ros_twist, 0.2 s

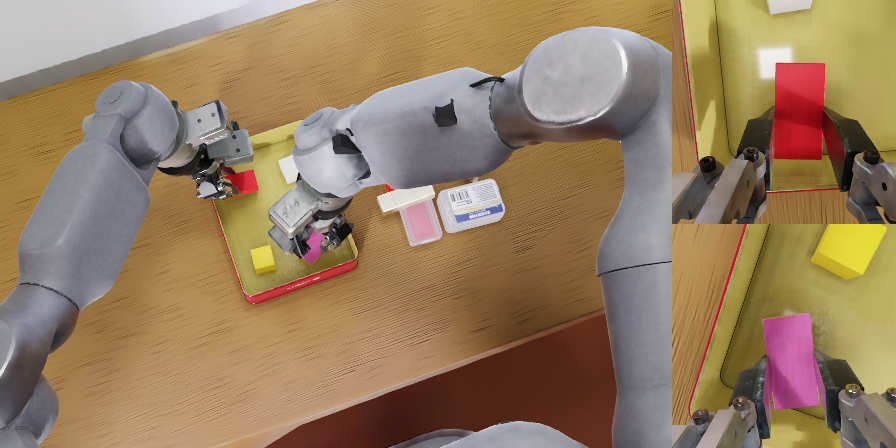R 445 -41 39, -6 12 -99, 89 46 0, 29. L 574 44 41, -2 -31 -95, -100 8 0, 30. Camera 110 50 1290, 27 -10 -96, -34 -94 0

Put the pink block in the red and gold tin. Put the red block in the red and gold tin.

right_twist: {linear: {x: -0.004, y: 0.002, z: -0.034}, angular: {x: 0.01, y: 0.01, z: -0.02}}
right_gripper: {position: 0.017}
left_twist: {linear: {x: 0.001, y: -0.002, z: -0.032}, angular: {x: 0.00, y: 0.00, z: 0.00}}
left_gripper: {position: 0.017}
